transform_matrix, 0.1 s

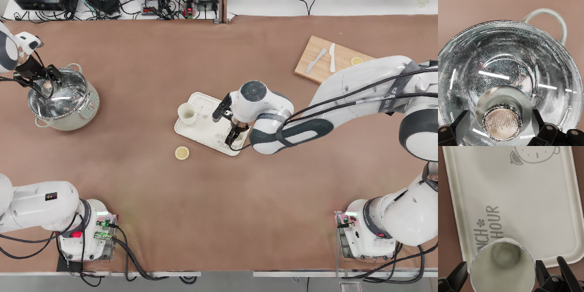R 324 -47 78, 5 9 -99, 84 -54 0, 84. L 482 685 175, 0 0 -100, 26 -97 0, 75. Camera -87 11 1048, 35 1 -94, 0 -100 -1
right matrix: 0.538 0.841 0.054 0.324 0.836 -0.541 0.088 -0.047 0.103 -0.002 -0.995 0.078; gripper: 0.084
left matrix: 0.967 0.255 0.002 0.482 0.255 -0.967 0.000 0.685 0.002 0.001 -1.000 0.175; gripper: 0.075

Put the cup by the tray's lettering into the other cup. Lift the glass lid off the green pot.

right matrix: 0.538 0.841 0.057 0.324 0.836 -0.541 0.085 -0.048 0.102 0.002 -0.995 0.080; gripper: 0.085
left matrix: 0.967 0.254 0.001 0.485 0.254 -0.967 0.000 0.685 0.001 0.000 -1.000 0.175; gripper: 0.074
